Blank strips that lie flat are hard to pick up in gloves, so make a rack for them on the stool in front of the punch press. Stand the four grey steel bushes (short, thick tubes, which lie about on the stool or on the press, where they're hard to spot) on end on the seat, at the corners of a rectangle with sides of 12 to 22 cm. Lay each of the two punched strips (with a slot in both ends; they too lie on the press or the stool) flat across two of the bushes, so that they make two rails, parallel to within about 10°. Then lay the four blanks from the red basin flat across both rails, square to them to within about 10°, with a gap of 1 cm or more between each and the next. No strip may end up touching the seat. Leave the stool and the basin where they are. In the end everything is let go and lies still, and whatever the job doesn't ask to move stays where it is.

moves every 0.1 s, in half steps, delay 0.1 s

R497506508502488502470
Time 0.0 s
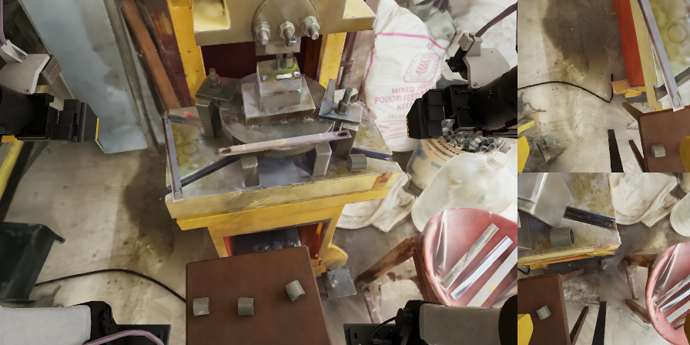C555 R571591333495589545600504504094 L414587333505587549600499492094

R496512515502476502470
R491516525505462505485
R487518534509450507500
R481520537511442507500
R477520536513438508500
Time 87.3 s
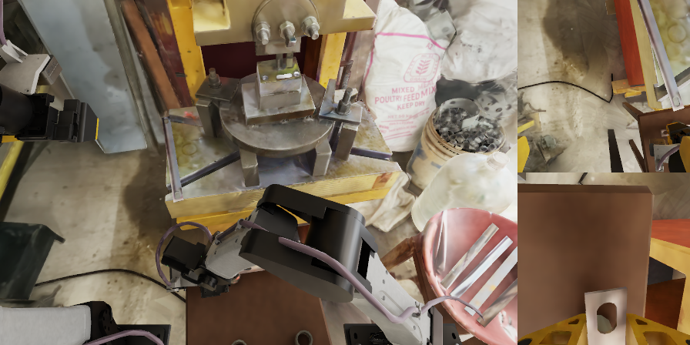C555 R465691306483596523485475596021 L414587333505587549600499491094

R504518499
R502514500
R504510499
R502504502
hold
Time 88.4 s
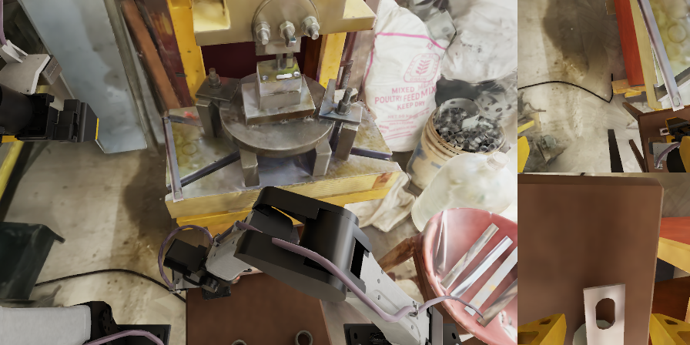C555 R466694307485596523485475596051 L414587333505587549600499491094

hold
R486478504503500506500
R475460507504500512500
R476430503504500512500
R480402499504500512500
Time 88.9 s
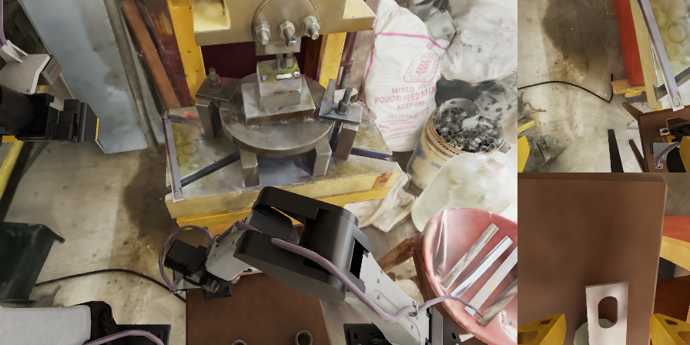C555 R467694306486596522484475596051 L414587333505587549600499491094

R499390506502510516500
R518392512501520520500
R542418512496526515500
R568454511493530509484
R579472513491534509484
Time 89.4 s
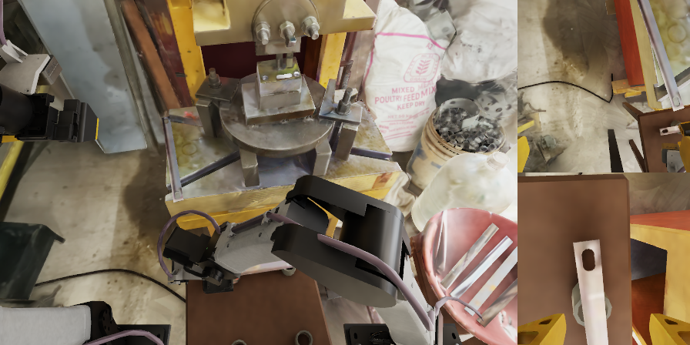C555 R471679307484596524492475596047 L414587333505587549600499491094

R586478512489536510492
R581476513490538514500
R574478512492538515500
R574482508492538517500
R573486504492536515500
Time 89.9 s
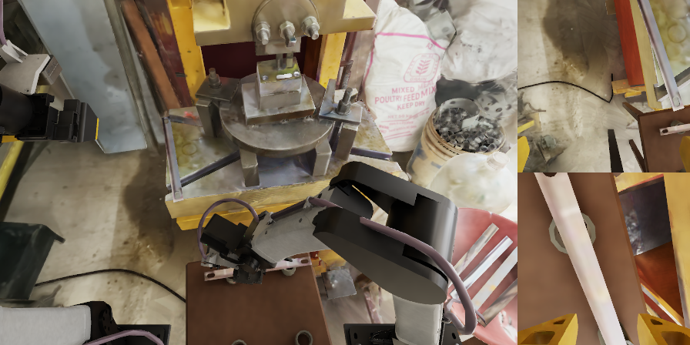C555 R490679309489597522515480597036 L414587333505587549600499491094

R575486504492536515500
R573488504492536515500
R575488504492538515500
R577490504492538515500
R577492504494538515500
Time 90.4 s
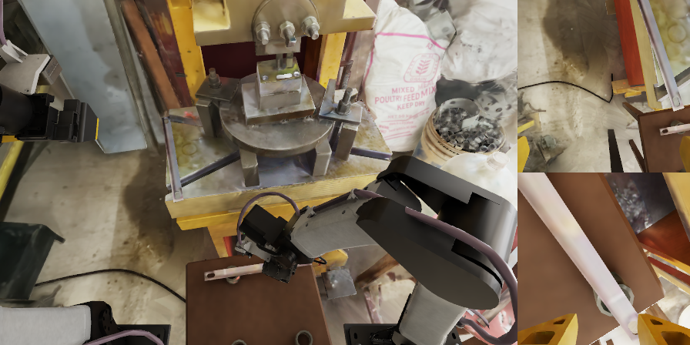C555 R508679310492598520538485591036 L414587333505587549600499491094

R575492504494536515500
R575494504496536513500
R575494504496536515500
R575494504498536514500
R577494504498536512500
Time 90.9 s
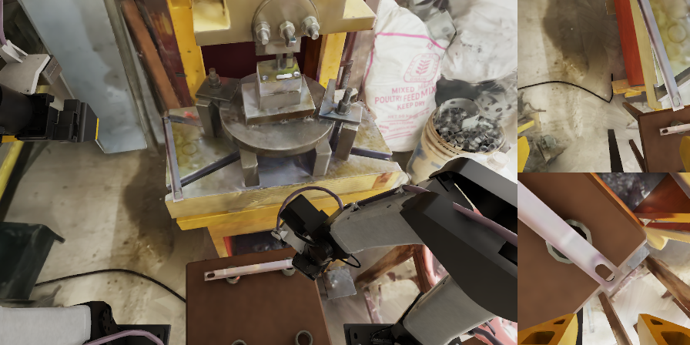C555 R526680311494598518561490578036 L414587333505587549600499491094

R575494504498534512500
R575494506500534512500
R577496504500534512500
R577496504500532512500
R575498504499532510500
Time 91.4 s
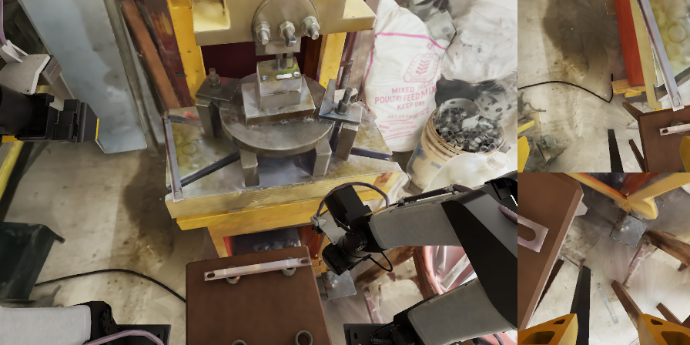C555 R546680312495598517584495554036 L414587333505587549600499491094

R575498504501530510500
R575500502501530508500
R575502502501530508500
R574502506501530508500
R575506506499530508500
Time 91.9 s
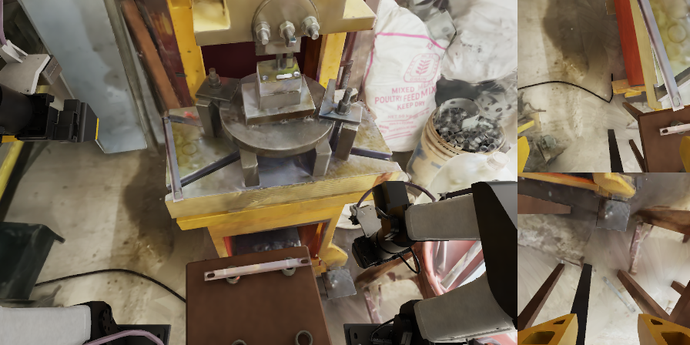C555 R562680313497599516595497531036 L414587333505587549600499491094

R546502510501518508500
R547498522505518507500
R558498526507522507500
R574502526505530507500
R578502528505530505500
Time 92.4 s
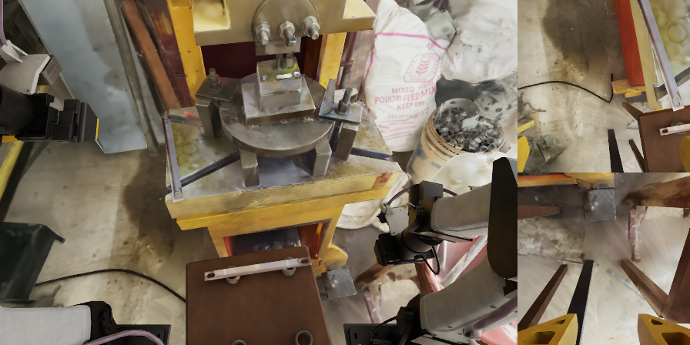C555 R576683313498599513599501510036 L414587333505587549600499491094

R581502529505530505500
R581502529507530507500
R580502527507530507500
R580502525505530507500
R578500526505530507500
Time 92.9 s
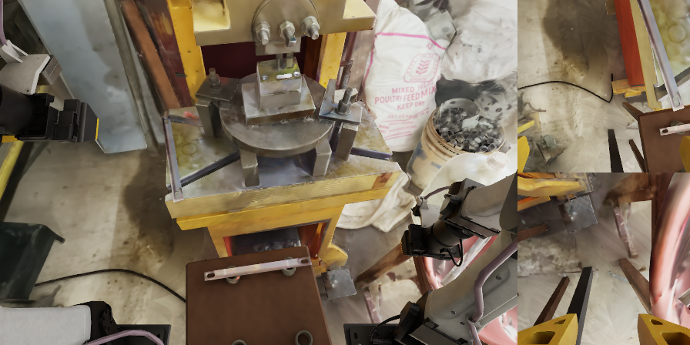C555 R593685317499599513599503486036 L414587333505587549600499491094

R580500525505532507500
R582500525507534507500 L514518510492496499460
R582502527507536507500 L527534523486492498460
R578500526507534507500 L532548530479488497465
R568500523507532507500 L533560536475480497483
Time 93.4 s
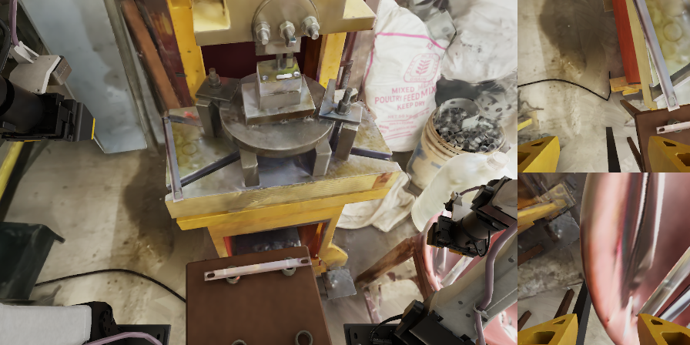C555 R611686321499599513593505465036 L417589335506589546600498491050

R561500520507528507500 L533564538475476497492
R557500518507526507500 L537566537476476499500
R557500516507526505500 L537568537474474500500
R557500516509528505500 L539568537474474500500
R557500516507528505500 L539564537476474501500
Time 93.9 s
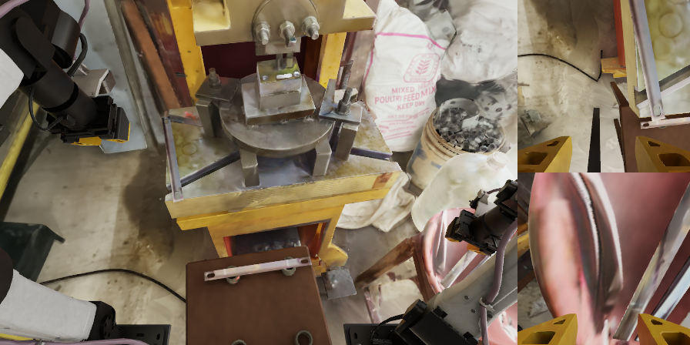C555 R624688324499599514586508449036 L427603342505596529600495500038

R556504514507528505500 L542556539480474501500
R558506514507528505500 L544550540482474500500
R556506512507528505500 L544550538482474500500
R556518511507528505500 L539554537482476500500
R554526509507526505500 L531552532486480502500
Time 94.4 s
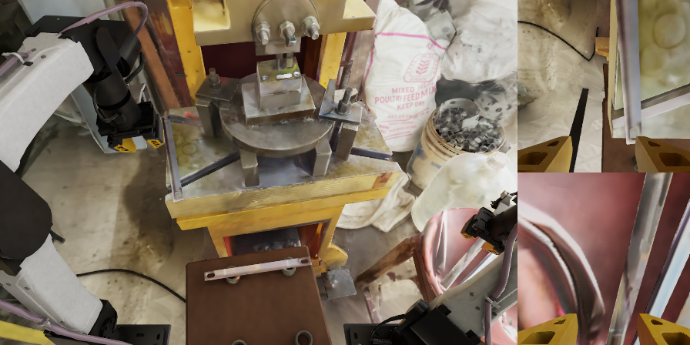C555 R636690326500599514576509435036 L436616350503599513599495513038

R545532506507524507500 L524546529490484501500
R537526505507520505500 L520536528494486501500
R529516506507516505500 L518526526496490501500
R519512507506510503500 L513522524498492500500
R511510509506508503500 L511520523
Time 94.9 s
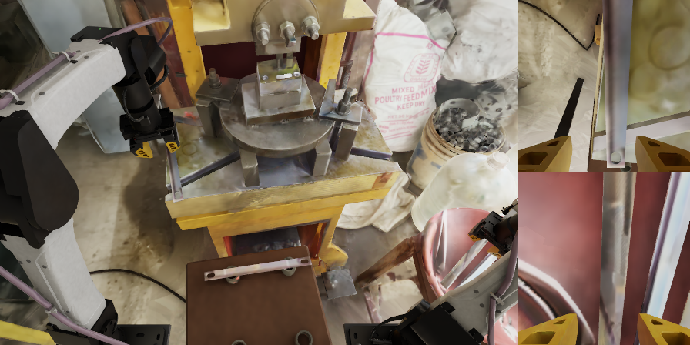C555 R643697326500599515567511427036 L440625353501600505598498521038

R507510507506504503500 L509520521
R507508507506504501500 L507518519
R509506509508504499500 L506518517
R511506509508504499500 L506520515
R509508507506504501500 L506522515
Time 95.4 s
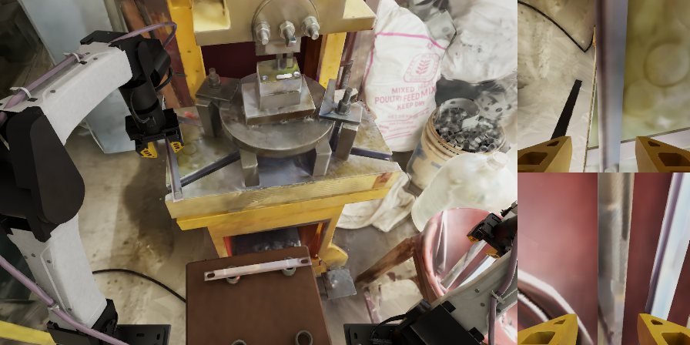C555 R643699326499599515566511426036 L441627356501600506597497523038

R507506505506502501500 L506518511
R509500507506502501500 L505514507
R511494509508502499500 L505510505
R511494509508504499500 L505508505
R509496507508504499500 L505508505
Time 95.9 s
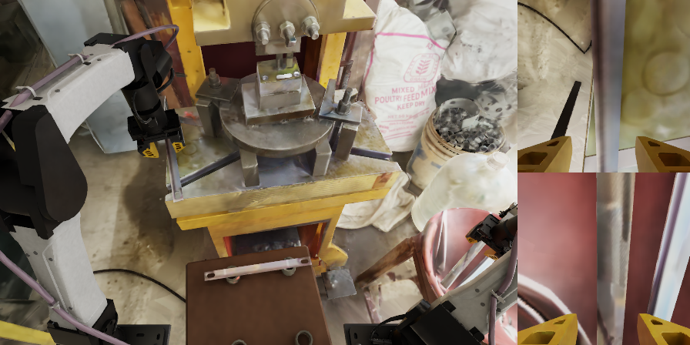C555 R643701326499599514566512426036 L441629357501600506597497523038

R507496505506502499500 L505506505
R503496504 L503502504
R503496504 L501498504
R503498504 L501496504
R502498502 L500496502
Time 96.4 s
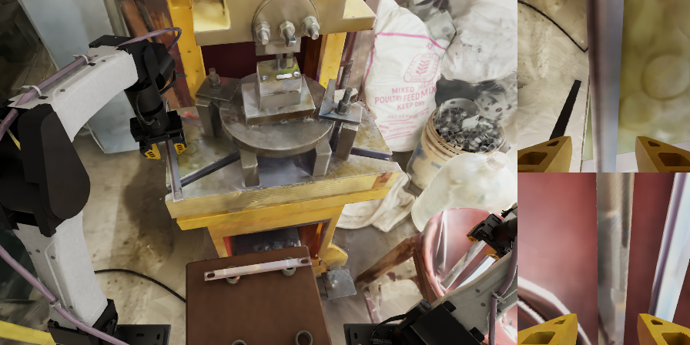C555 R644701327499599517565514425036 L442630358501600505597498523038

hold
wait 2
L500506498
L500512498
L499514496
L499520490496502503500
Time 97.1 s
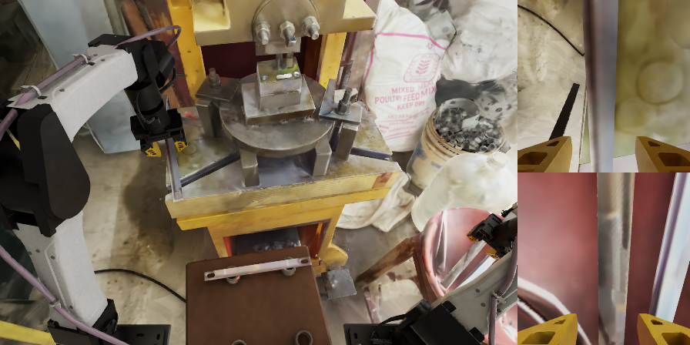C555 R644701327499598517565514425036 L442630359502600508597497523038

L496526486494502503500
L496526486494502503500
L496526486494502503500
L496528486494502503500
L496526484494502503500
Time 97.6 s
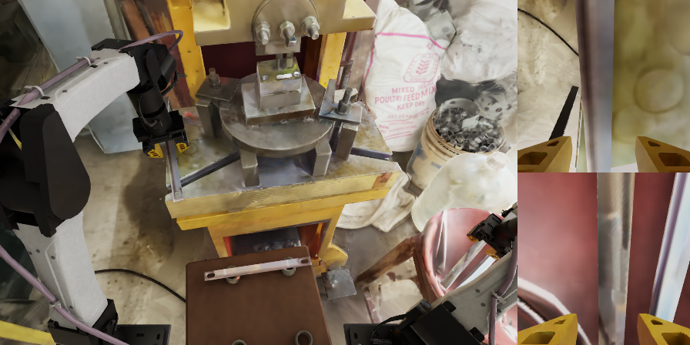C555 R644701327499598517565514425036 L443632360502600508597496523038

L494526483492502503500
L494528485494502503500
L494526487494502503500
L494526485492502503500
L494528485494502503500
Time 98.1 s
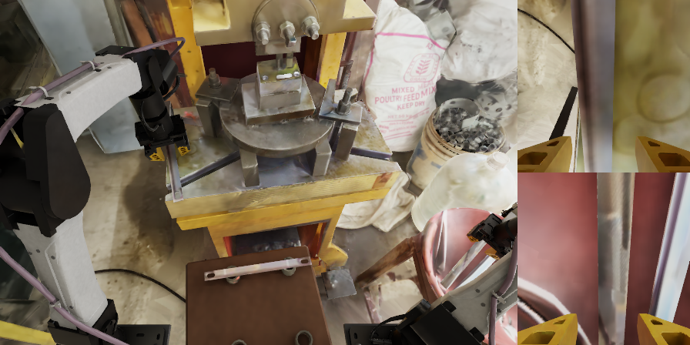C555 R644701327499598517565514425036 L443635360502600508597496523038

L494528485494502503500
L494530483492502503500
L494528485492502503500
L494526485494502503500
L494524483492502503500
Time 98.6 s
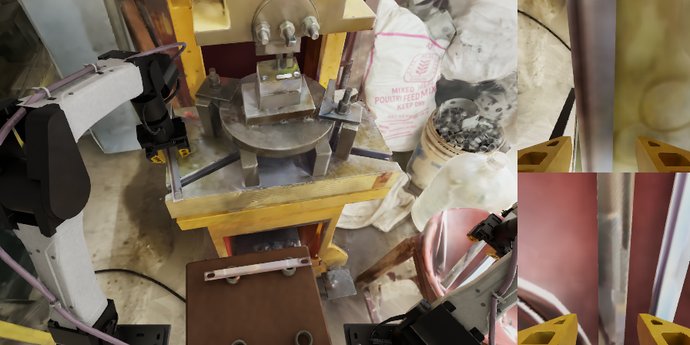C555 R644701327499598517565514425036 L443637360502600509597496523038

L494520483492502503500
L494518485492502503500
L494518485492502503500
L494518485492502503500
L494514487494500503500
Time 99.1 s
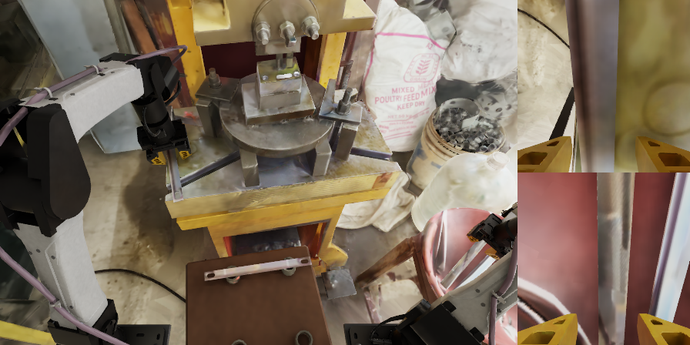C555 R644701327499598517565514425036 L443638359502600508597496523038

L500500500500500500500
hold
L500498500
L500496498
L500494498
L498492498
L498490498
L498490500
L498490502502500500461
L500490502502500500461
L502492500500500498480
L502492500500500498480
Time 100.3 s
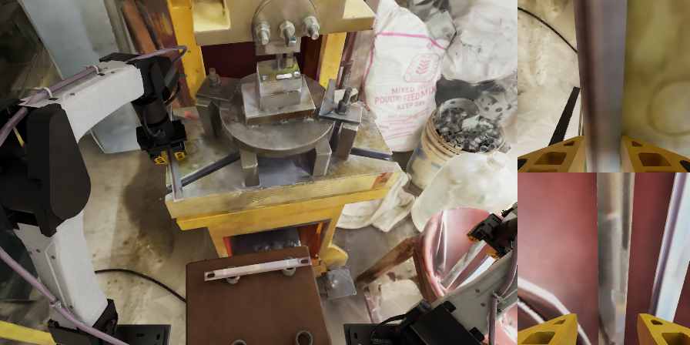C555 R644701327499598517565514425036 L442638359501600508597498523021

L502494502502500498480
L503492504
L500494502
L500494502
L502494502
L502494502
L500494502
L500494502
L500494502
L498494502
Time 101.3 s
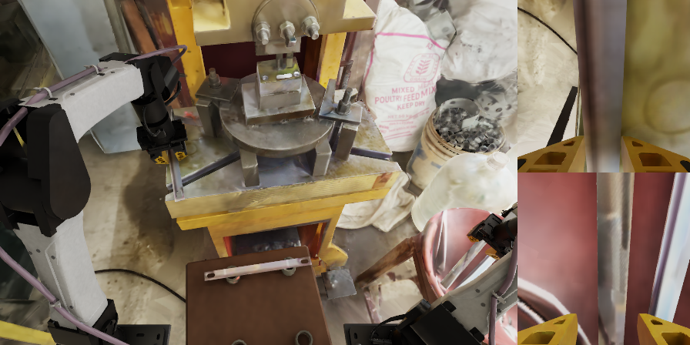C555 R644701327499598517565514425036 L443638359502600508597496523021

L498494502
L498496502
L498496502
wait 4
L512474484
L522450469
L534440453505502503490
L545438447511504505490
L542450442509502507490
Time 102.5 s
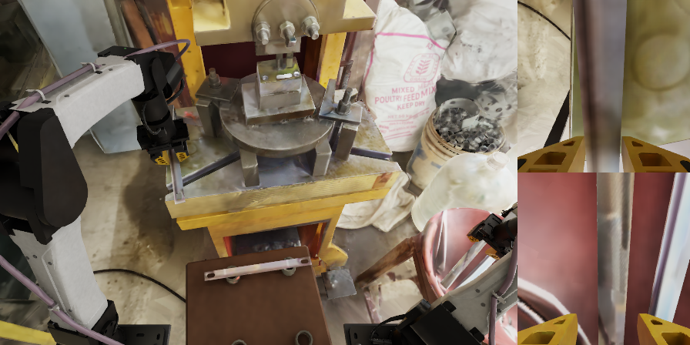C555 R644701327499598517565514425036 L448629354502600509598496519021

L532476425503502510490
L523498418500500514490
L521506414498500514490
L519508415502502516490
L514510413504502516490
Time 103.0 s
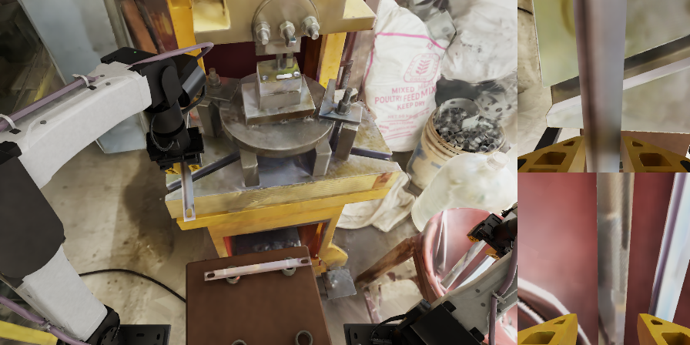C555 R644701327499598517565514425036 L456624340499599512599499513021

L513514416506502515490
L509518418508502513490
L507524418510504513490
L503528421510506513490
L504532423510508513490
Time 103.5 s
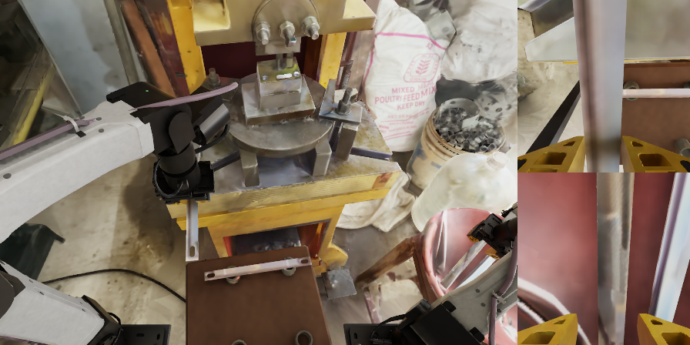C555 R644701327499598517565514425036 L462625319495598517600504503021

L504536423510510513490
L504538425510510513490
L506540426508514513490
L511542430508518511490
L511544432508520511490
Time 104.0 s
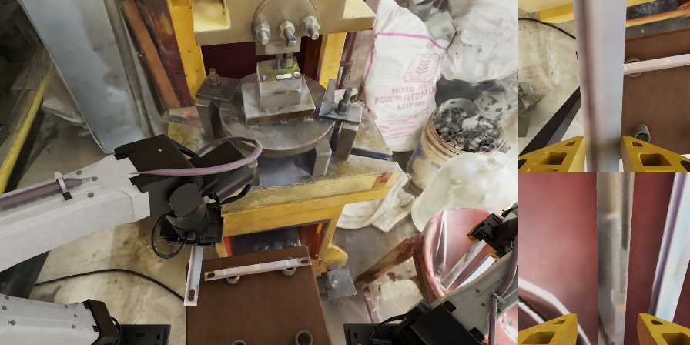C555 R644701327499598517565514425036 L467630304495597522599508490021

L515544435506522511490
L518546439505524509490
L522550442503528510490
L523556444502532512490
L523566450500536514490
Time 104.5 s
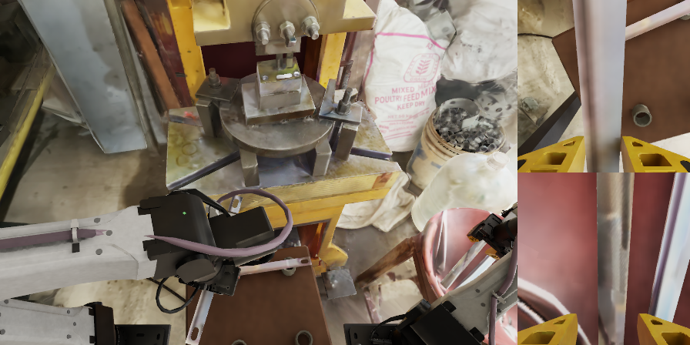C555 R644701327499598517565514425036 L475635289500597524594508467021

L524576454498538516490
L521584463496544519490
L520588469495548519490
L517592474493552519490
L511592476491554519490
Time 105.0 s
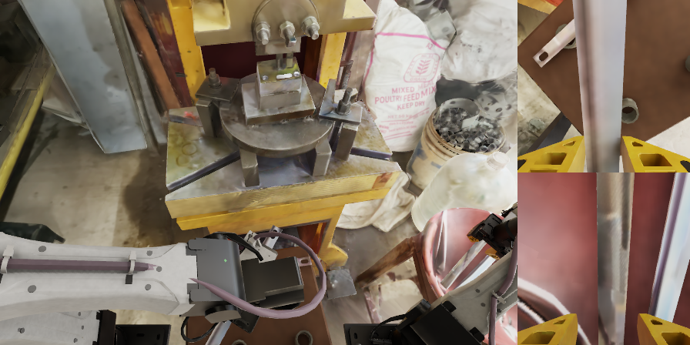C555 R644701327499598517565514425036 L486647281505597522582509443021

L507588477490556517490
L503584475488556518490
L500578470488558518490
L498574468488558518490
L495570462488558518490
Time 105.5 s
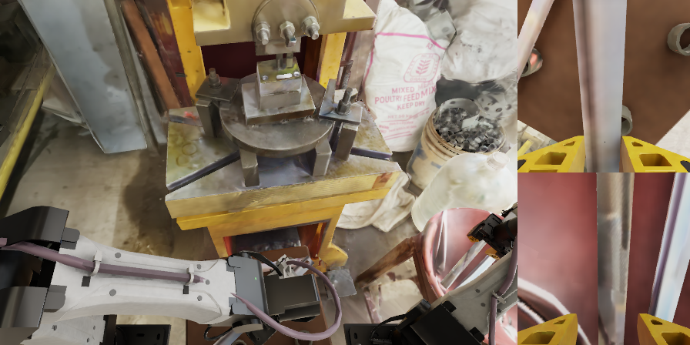C555 R644701327499598517565514425036 L493659278509599514558507419021

L493568461488558516490
L494568458488558514490
L494566456488558514490
L488572459488552514490
L487572465490542514490
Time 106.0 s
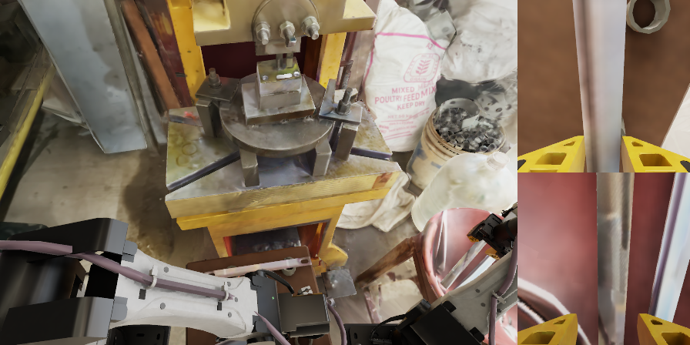C555 R644701327499598517565514425036 L498669271509599505526502403021

L484568472491534511490
L479554479493524511490
L478548485495516509490
L474546489497508510490
L469548492497506510490
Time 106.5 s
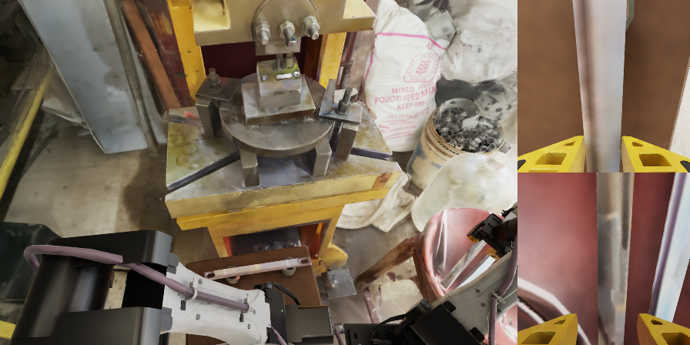C555 R644701327499598517565514425036 L500676267510599500509499400021

L465548493498504512490
L465546493498504512490
L463546493498502512490
L463546493498502512490
L463542493498502512490
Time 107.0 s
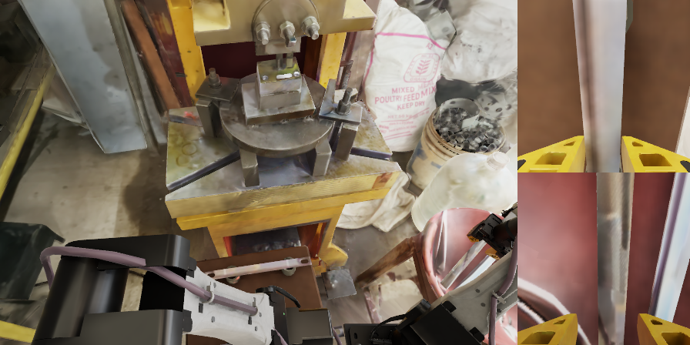C555 R644701327499598517565514425036 L501680267510600499508499400021

L463536493498502512490
L463530493500502512490
L463528495499502510490
L463528495499502510490
L467524496499502510490
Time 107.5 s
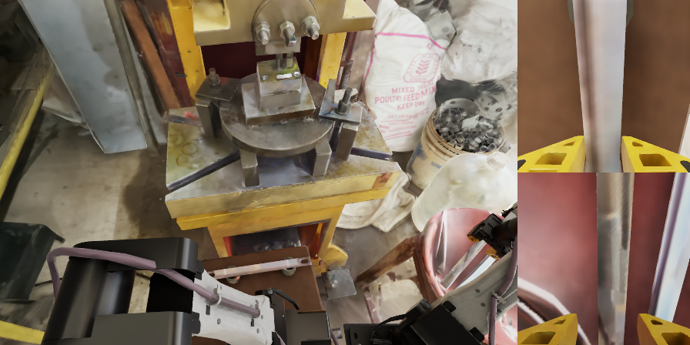C555 R644701327499598517565514425036 L499682267508600499507499400021

L484514498499500506490
L496504499
hold
hold
L502506500
L504510501
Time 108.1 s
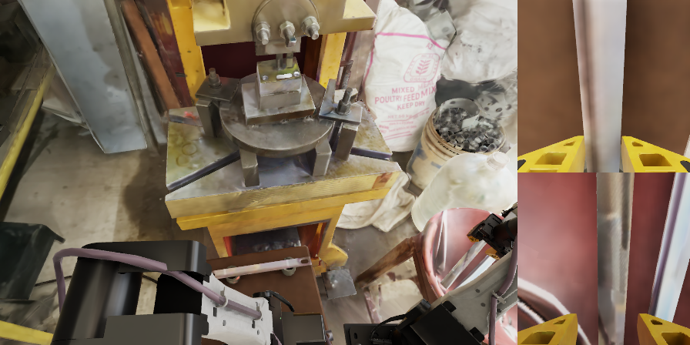C555 R644701327499598517565514425036 L496685266505600499507498400021

L502510502
L500512502
L504512501
L502510502
L500506502
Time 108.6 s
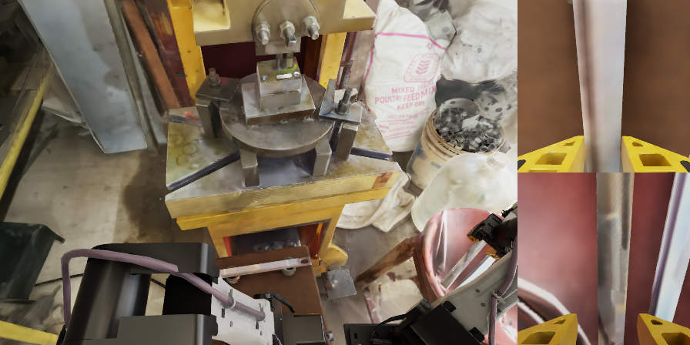C555 R644701327499598517565514425036 L497687266505600499507498400021

L498504502
L498504502
L498504502
L498504502
hold
hold
L500500500
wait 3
L500500500500500500519
L502500502500500500519
L502500500500500500516
L506494501
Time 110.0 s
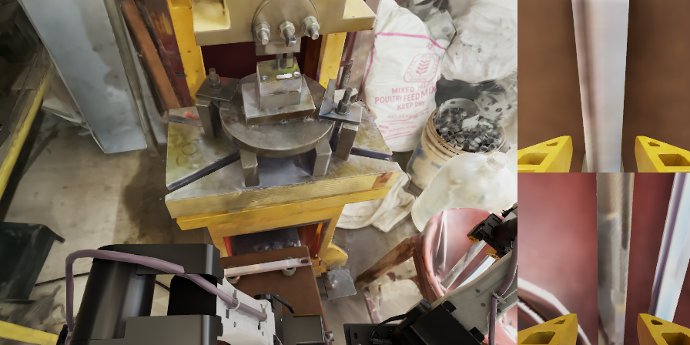C555 R644701327499598517565514425036 L496688266504600499507498400038

L508492501
L508492501
L518480502501500490500
L528468500500500486500
L524438501500500488500
L523414503500500488500
L514398514500496488500
L508394527500494486500
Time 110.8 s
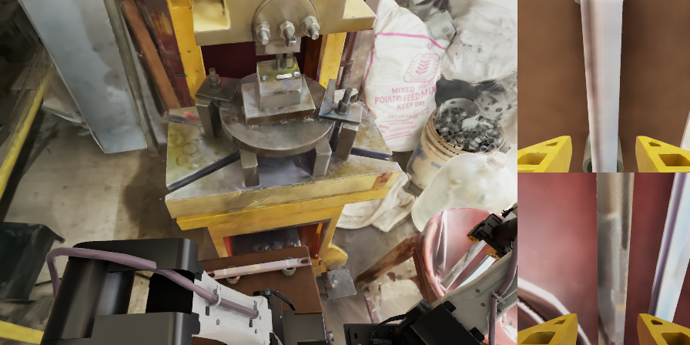C555 R644701327499598517565514425036 L496680266505600499507498400039

L481398551500488488500
L463402568500482488500
L442412575501480490500
L421426571501480492500
L419444559499482496500
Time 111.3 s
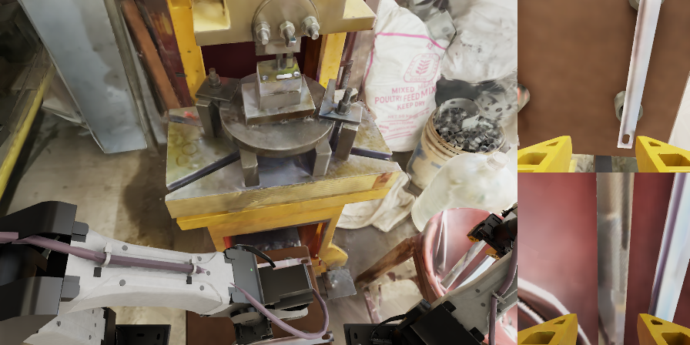C555 R644701327499598517565514425036 L490660277511599500518498402039

L426454550499484496500
L433462541499486496500
L424454547501484496500
L415444554501482496500
L411436561503480494500
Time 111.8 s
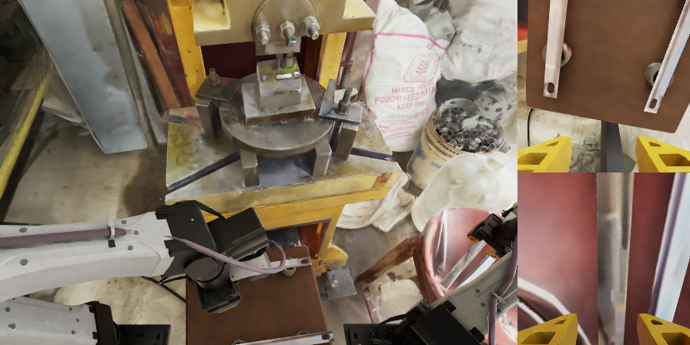C555 R644701327499598517565514425036 L473647290512599501534497406039

L416430562507482491500
L426422563509484489500
L433414568512486486500
L428414566513486488500
L424416563513486488500
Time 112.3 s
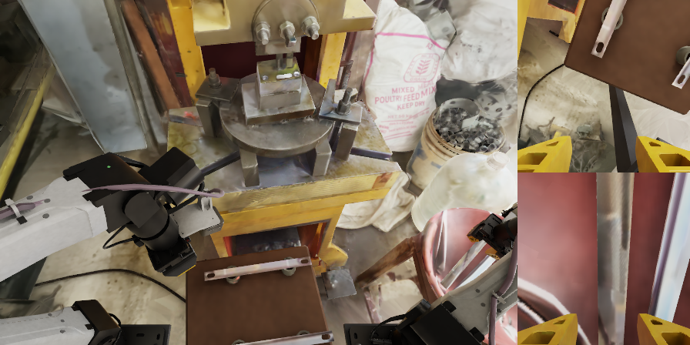C555 R644701327499598517565514425036 L455634301514599504550497414039

L421418559513486490500
L419418558513486490500
L419420556513486490500
L419424554513486490500
L450454535509496493500
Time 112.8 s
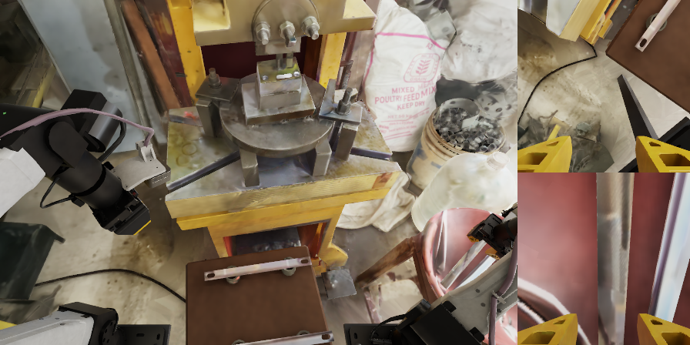C555 R644701327499598517565514425036 L435616314517598514567499425039

L480478519505504495500
L501494504501506496500
L501496504
L501494504
L499494504
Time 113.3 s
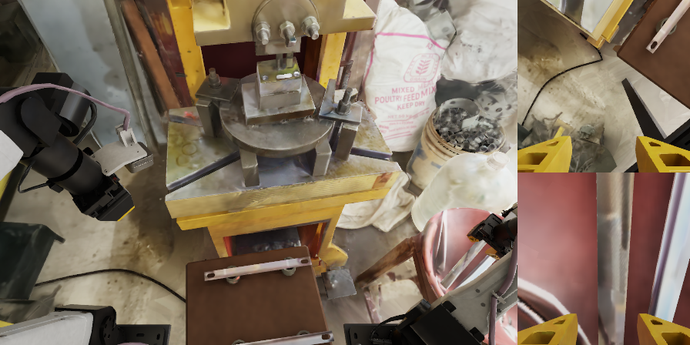C555 R644701327499598517565514425036 L432613316519597515565499424039

L498496502
hold
hold
hold
hold
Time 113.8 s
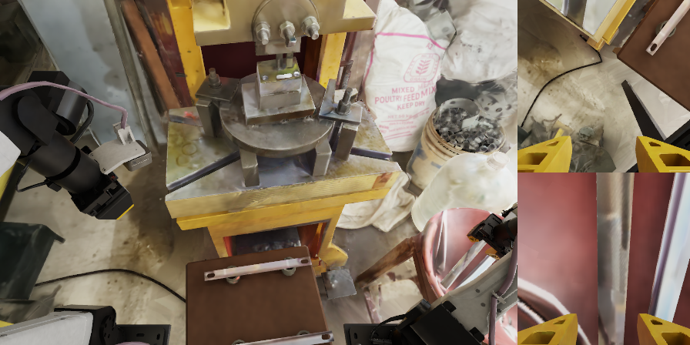C555 R644701327499598517565514425036 L432613316520597516565499424039

R497504496498500502500
R495508493496502503500
R495510491
R492516489497502505500
R488520487495502507500
R488522487495502507500
R484526486495500509500
R482530484493500509500
R480532485493500509500
R477536483493500511500
R473542481491500511500
R473542481491500511500
R471546480492500513500
R469548480490500514500
R471546480492500513500
R471544480492500513500
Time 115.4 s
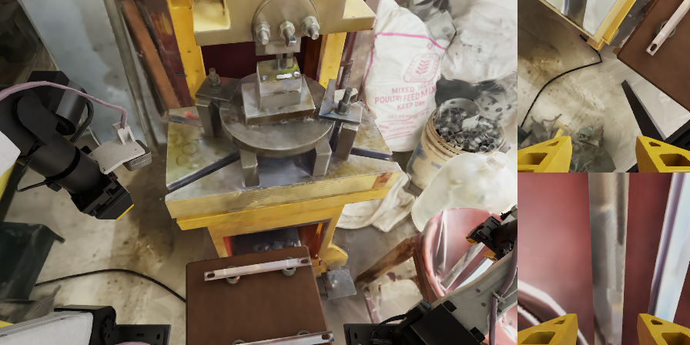C555 R643703325498599516564514424036 L432613316520597516565499424039

R471544480492500513500
R473542481491500511500
R474540483491500511500
R475534483493500511500
R478532485493500509500
